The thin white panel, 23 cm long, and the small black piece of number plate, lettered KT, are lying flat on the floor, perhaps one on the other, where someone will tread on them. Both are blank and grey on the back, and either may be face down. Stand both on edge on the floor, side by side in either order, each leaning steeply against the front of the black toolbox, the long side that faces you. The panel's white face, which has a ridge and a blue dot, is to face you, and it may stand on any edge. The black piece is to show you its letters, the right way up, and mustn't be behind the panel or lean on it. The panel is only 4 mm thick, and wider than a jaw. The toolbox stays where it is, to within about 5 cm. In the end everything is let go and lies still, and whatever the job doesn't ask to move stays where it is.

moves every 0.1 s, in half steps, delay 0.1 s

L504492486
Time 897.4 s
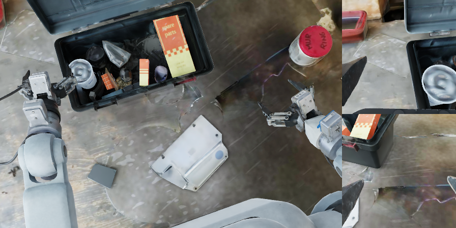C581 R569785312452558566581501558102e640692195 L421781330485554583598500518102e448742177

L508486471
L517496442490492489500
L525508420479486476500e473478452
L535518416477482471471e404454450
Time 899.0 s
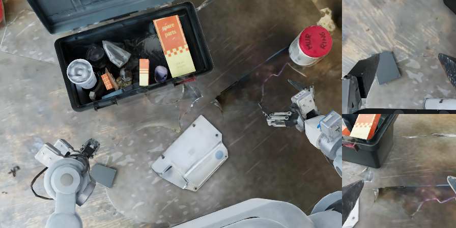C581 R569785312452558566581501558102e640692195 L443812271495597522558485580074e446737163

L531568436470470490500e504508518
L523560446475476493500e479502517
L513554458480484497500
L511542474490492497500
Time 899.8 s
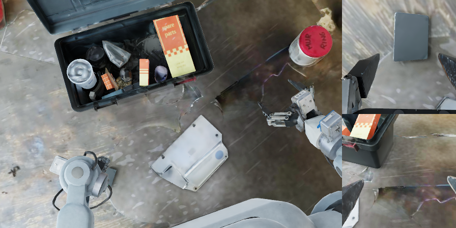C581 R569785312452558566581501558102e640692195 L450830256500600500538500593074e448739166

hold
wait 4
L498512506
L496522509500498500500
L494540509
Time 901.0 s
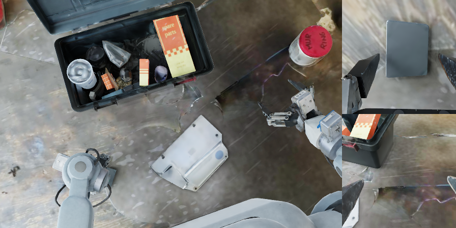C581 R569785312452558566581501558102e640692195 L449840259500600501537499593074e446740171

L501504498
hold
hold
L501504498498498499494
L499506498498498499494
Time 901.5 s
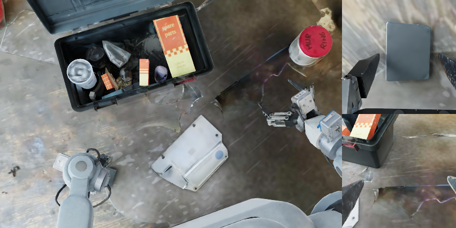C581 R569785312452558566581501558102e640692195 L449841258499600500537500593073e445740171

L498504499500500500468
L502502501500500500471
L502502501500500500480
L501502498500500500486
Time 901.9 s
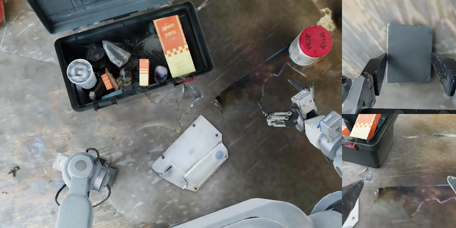C581 R569785312452558566581501558102e640692195 L449842259500600500537500593054e445740172

L501502496500500500486
L501502498500500500486
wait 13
R489502495501496502494 L502484499
R477504492501492504494 L504466501
R457514482503480513500 L521438516501514488490
R440516478507470520500 L532418529502526476490
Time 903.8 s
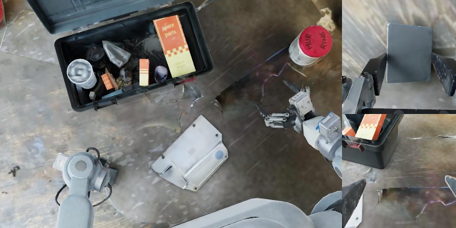C581 R565785311446555564578504562097e640694197 L451838258502600499539500592054e444739172

R437524473507468520500 L534416544508534471490
R433524472507468520500 L539426549511538468490e411476539
R429526471508466523500 L542438546511538466490e401468544
R427526472508466523500 L538444543513540466490
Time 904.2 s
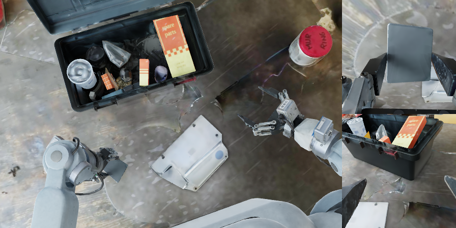C581 R550788305424540551560511580097e639701204 L461822265526597500558484580054e431736177

R426526474508468523500 L549452542515538465490
R422524473510470523500 L545456543517536465490e327384599
R422524475510470523500 L538462535519538468490e317338638
R420524475510470525500 L537466531519538468490e355316675
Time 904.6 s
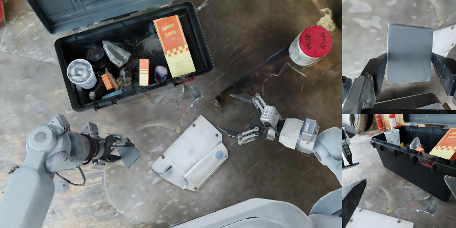C581 R534791298408522533536513592097e632715213 L473811275552585502568457559054e409722191

R419522479510470525500 L540466529524540465490e405320688
R417524478510470525500e407584548 L537460532529540460490e448330697
R414520481510474525500e397580547 L524462533532540459490e483372667
R412518487510478523500 L522460535536540458490e509424631
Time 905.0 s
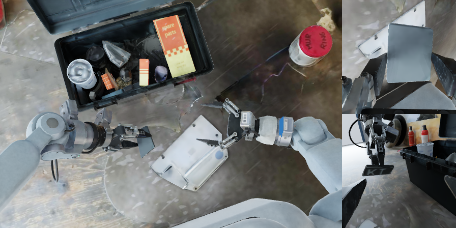C581 R517794291401501511511510599097e617730224 L486804282571571502565433536054e393699217

R424514490508482517500 L519466532532534463490e521464592
R431510494503488511500 L518472525529526468490e526490567
R453506496500494506500 L511488520517514484490
R468502498 L508498510505504495490
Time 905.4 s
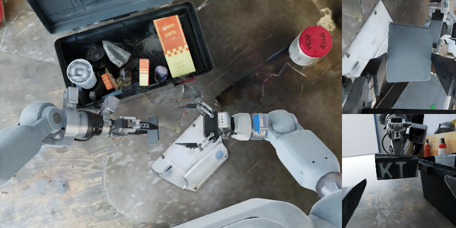C581 R502796289401490500499505600097e602740232 L491797288586552500551415508054e396692234

R486502498 L507498506
R494500500 L504498501e506490518
Le504490518
hold
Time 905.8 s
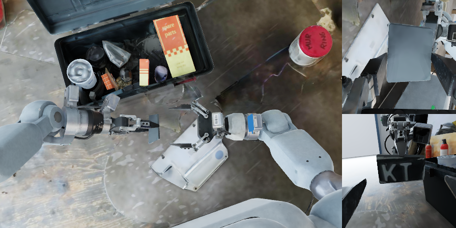C581 R499796289401489499499505600097e600741233 L492797289586550500550414507054e397691236

hold
L504498501
hold
hold
hold
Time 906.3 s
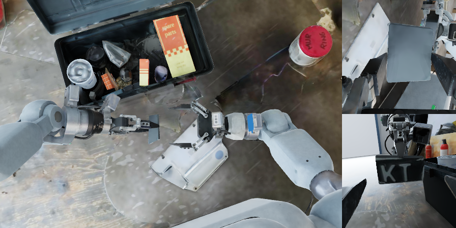C581 R499796289401489499499506600097e600741233 L492797289586550500550414506054e397691237

hold
R492500498501498498495
R486500496501498498495
R472496495
R458496493
R458494493
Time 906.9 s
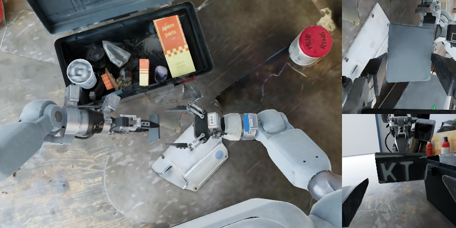C581 R495797288400491499498506600092e599741233 L492797289586550500550414506054e397691237

R466492497
R477494500
R484494500
R492496500502500501468
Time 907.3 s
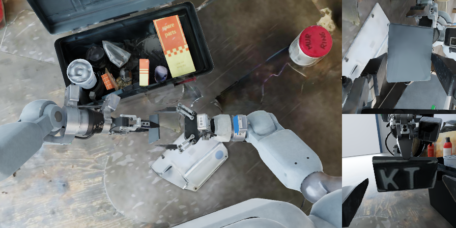C581 R489797287400490498498506600092e596742233 L492797289586550500550414506054e397691237

R496496499502500501468
R498496499501500502477
R498496499499498502485
R498496499500498500485
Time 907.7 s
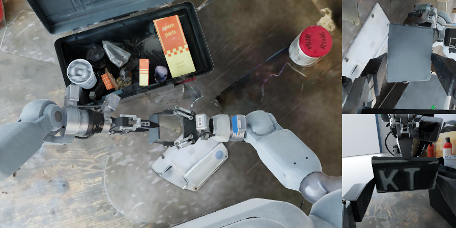C581 R489797288401490498498505600076e596742233 L492797289586550500550414506054e397691237

R498496499500500500485
R498496499
hold
hold
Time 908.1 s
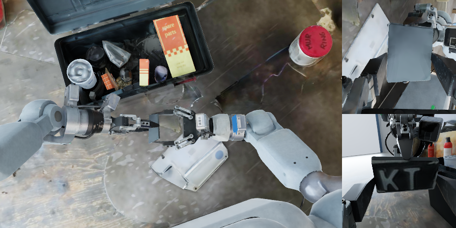C581 R489797288400490498498505600076e596742233 L492797290586550500550414506054e397691237

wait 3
L500502500500500500519
L500502500500500500519
L500500500500500500515
R506506500 L498500499500500500505
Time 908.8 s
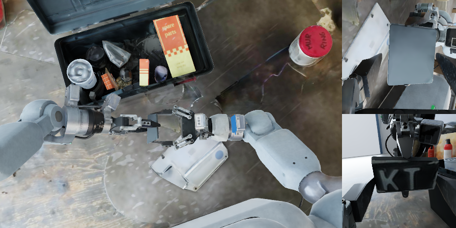C581 R488796288401489498498505600076e595742233 L492797289587550500550414506069e397691237

R504506499
R504504499
R504504501
R502504501
hold
R512508503501502498490 L487494501
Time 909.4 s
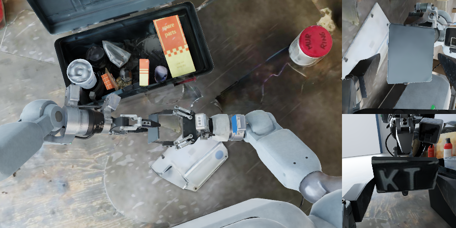C581 R488796288401490498498505600076e596742232 L492797289587550500550414506072e397691237

R521516508499504496490 L473486499
R533530517490516485490 L440476490
R535538526484528475490 L420466481e471442486
R535532524482532473490 L408468472501500513500e463422476
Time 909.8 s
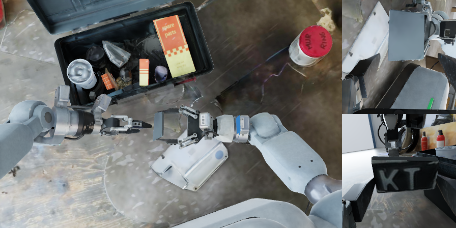C581 R493802290400498507506510599076e599741229 L484793288587550500550413506072e394686234

R530526527482534473490e526478418 L407472461500500523500
R530526529484534473490e515480421 L418470458500500525500
R527524532484538475490 L429474454499502527500
R526524534483538477490 L449478466502502525500e480432466
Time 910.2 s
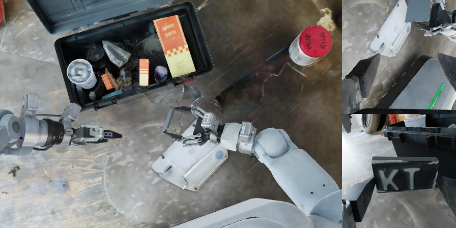C581 R500810296407522530534519592076e604737214 L464789280577564500563423507072e386672226

R523524531485538477490 L463482474503502521500e489438480
R524526535485540477490 L482488481500502515500
R522526535485540479490e486494467 L492492490500500508500
R523526537487540480490e483500479 L501494496e506472518
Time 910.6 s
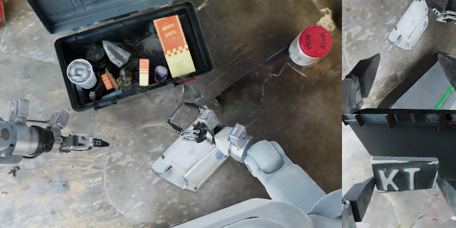C581 R506818304425543551563520575076e601735203 L457787276567574500574433506072e384662221

R516528533487538478490 L502496499e508470531
R512532534489540480490
R512532540490542483490e448520503
R512534547492540483490e454524525 Le510478525
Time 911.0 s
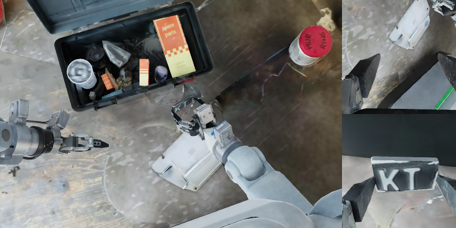C581 R511825311452559565585514551076e593736199 L457787275567575500575434506072e385658224

R504536547494534484490 L504496501e514472535
R493534542495524488490 L497500497
R493534542496516493490e470524552
R499526535499510496490e503518559 Le515476531
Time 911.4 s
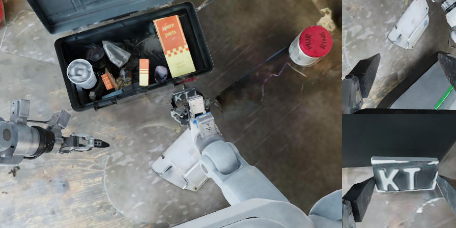C581 R512833320473566570595507530076e583741204 L457786275567574499574433505072e386656228

R493516527 Le518470540
R491508510 L496500499
R497502505e505502512
Re508500508
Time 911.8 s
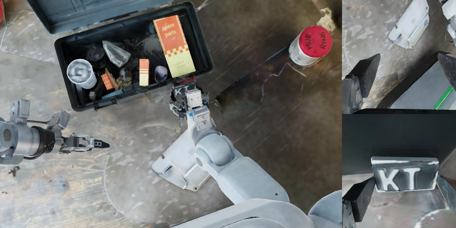C581 R512836324476566571596505527076e583743211 L457786275567574499574433505072e388653231

hold
hold
hold
hold
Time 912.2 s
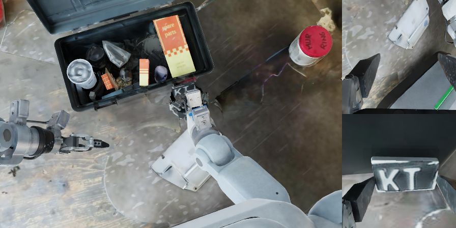C581 R512836324476566571596505528076e584743212 L457786275567574500574433506072e388652232

hold
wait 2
R499502502
R499504504498498501490
R499504504e527500530
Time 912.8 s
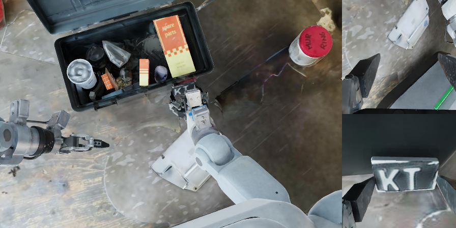C581 R512836325476566571596506528076e584743213 L457786275567574500574433506072e388652232

R501502504e532500535
R497500503501498498515
R494500498500498500515
R500500500500498500512
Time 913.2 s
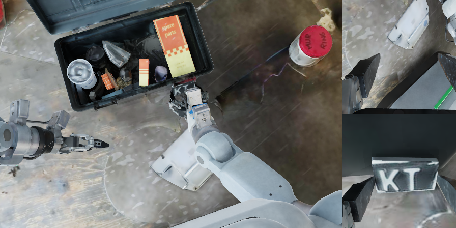C581 R512836325475567570596506528081e588743217 L457786275567574500574433506072e388652232

hold
hold
hold
hold
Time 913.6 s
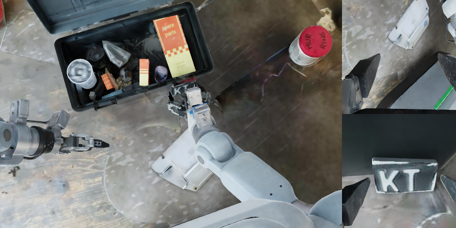C581 R512836325475567570596506529089e589743217 L457786275567574500574433506072e388652232

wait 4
R505486489 L499500502
R509474480 L498500501
R521466466486488505500 L497502503
R532462459473476509500e605466517 L497502503e515484529
R546458473471472509460e615458541 L507510496498496501460e517484531
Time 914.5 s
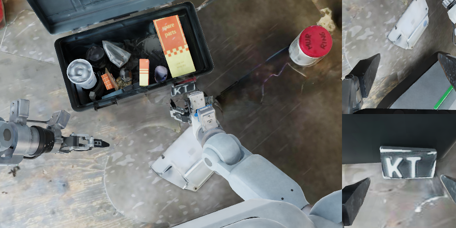C581 R514833318469572562593511534089e596740215 L458786276567574500574433506072e388652233

R538464475469468508460 L514520487495492505460
R535474476468468510460 L544540468490478506460
R539478485470468513460 L570556454488468507460
R542484490470470511460e573448600 L587562436484466504469
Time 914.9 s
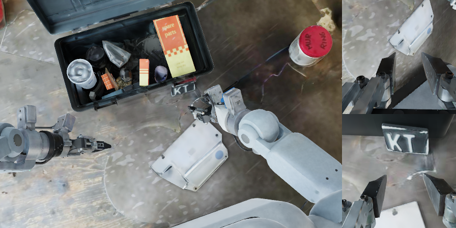C581 R521828310450581532581530550042e616731226 L462793274563577506576437518024e390653237

R544492489468470510465e561444613 L591562437484464504484
R544500483468466510480 L591566439484462504500
R541506484468468510495 L595566438485464500500
R543510486468468510500 L592570440487464501500e508618477
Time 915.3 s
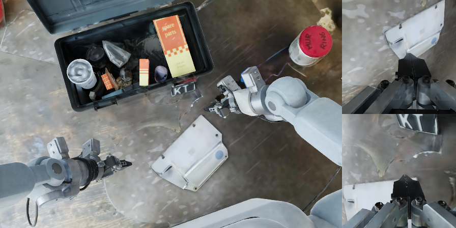C581 R528825305438578498563551558000e626722247 L478806264556581516569443545000e391667237

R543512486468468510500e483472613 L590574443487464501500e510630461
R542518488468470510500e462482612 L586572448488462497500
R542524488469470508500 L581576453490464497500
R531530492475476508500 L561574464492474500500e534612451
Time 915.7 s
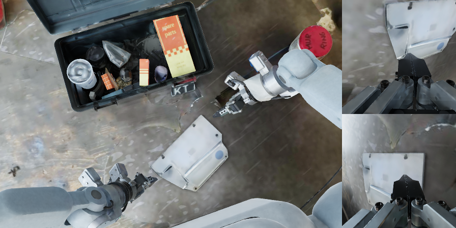C581 R535826299435567464542571556000e622718267 L495821254550583524555448566000e395691233

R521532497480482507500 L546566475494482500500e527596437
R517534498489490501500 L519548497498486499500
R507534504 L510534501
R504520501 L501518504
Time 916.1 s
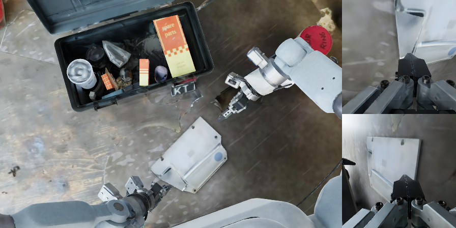C581 R538832297437559449533579551000e608722277 L503833250547584527546450573000e400707226

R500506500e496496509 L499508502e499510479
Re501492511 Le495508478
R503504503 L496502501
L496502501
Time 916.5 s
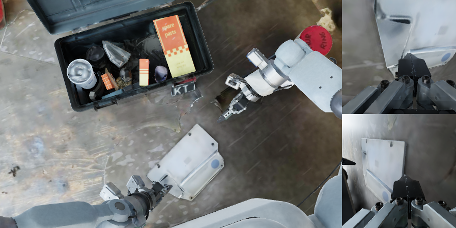C581 R538833297437559449533579551000e607722278 L503834251547584527546450573000e401709224

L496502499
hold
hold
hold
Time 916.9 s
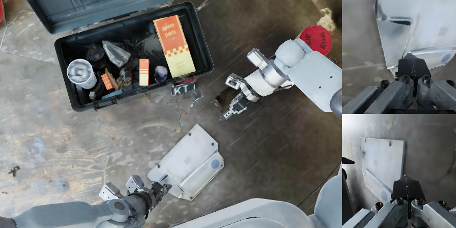C581 R538833297437559449533579551000e607722278 L503834251547584527546450573000e401709223

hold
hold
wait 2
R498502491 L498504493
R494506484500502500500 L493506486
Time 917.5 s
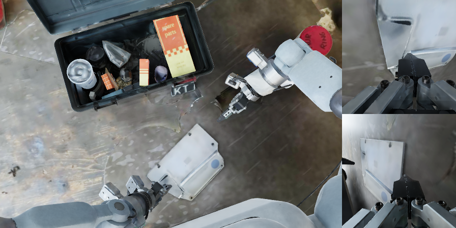C581 R538834297437559450533579552000e607722278 L503834250547584527546450573000e401709223

R485516463 L486518474
R480524449 L481528462500502500500e494514453
R482526460 L484534467e498520452
R486528476 L490532485
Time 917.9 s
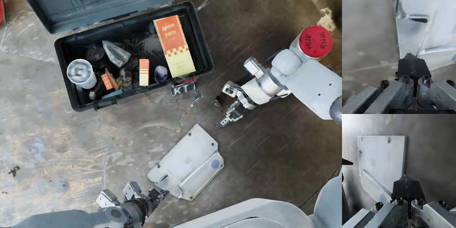C581 R535837291437560450534579551000e607724275 L500838245548584527547450573000e400711218

R498522491 L500520500
R505516495e492500508 L501512502
R505508497e497496510 L504506501e503508488
R505504497 L504502501e501506488
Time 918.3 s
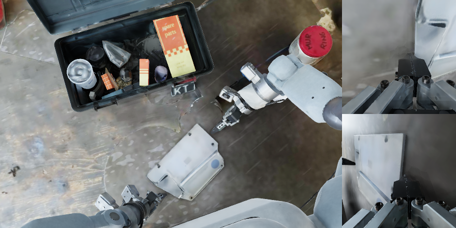C581 R534841289436559450533579551000e604726275 L499842244547584527547450573000e401713215

hold
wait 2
R500502500 L499502502
R500504500 L499504502
R502504501 L498504499
